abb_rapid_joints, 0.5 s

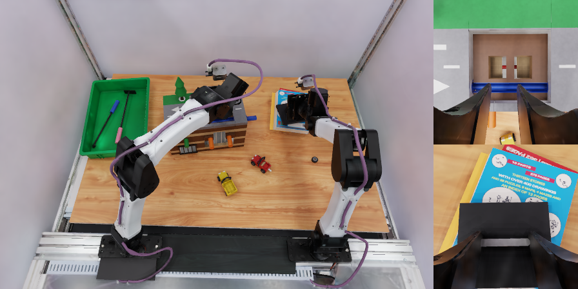R joints 1 113 68 14 -11 -6, 527 -275 79, 84 19 -51, 22 -98 0, 55. L joints -43 115 115 -54 -37 -39, 412 34 216, 74 12 -66, 15 -99 -1, 27. Camera -164 19 960, 51 1 -86, 2 -100 0
T_ROB_R: MoveAbsJ [0.7,112.7,68.0,13.5,-10.8,-5.7], vmax, fine, tool0;
T_ROB_R: g_MoveTo 55.3;
T_ROB_L: MoveAbsJ [-43.2,115.5,114.5,-54.2,-36.9,-39.1], vmax, fine, tool0;
T_ROB_L: g_MoveTo 26.6;

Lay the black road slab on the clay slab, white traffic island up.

T_ROB_R: MoveAbsJ [11.5,101.7,77.8,-6.0,-0.8,0.2], vmax, fine, tool0;
T_ROB_R: g_MoveTo 14.0;
T_ROB_L: MoveAbsJ [-38.7,86.0,89.7,-49.5,-31.4,-36.6], vmax, fine, tool0;
T_ROB_L: g_MoveTo 27.0;
